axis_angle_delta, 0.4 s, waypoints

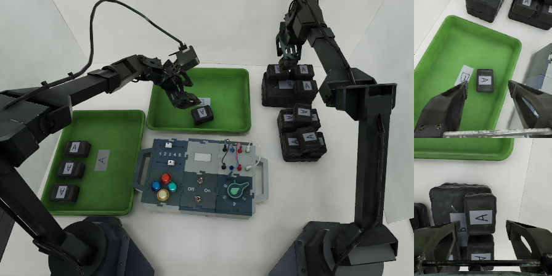R 586 -230 139, 6 1 -100, 100 -1 6, 66. L 441 62 159, 22 -58 -78, -93 -36 1, 66. Camera -3 0 746, 44 3 -90, 1 -100 -2

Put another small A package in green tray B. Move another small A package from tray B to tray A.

right position: -0.3 0.0 -2.1; rotation: 0.01 -0.03 1.00 0.5; gripper: 6.7
left position: 0.5 -1.6 -6.0; rotation: 0.94 0.34 -0.05 29.6; gripper: 6.7
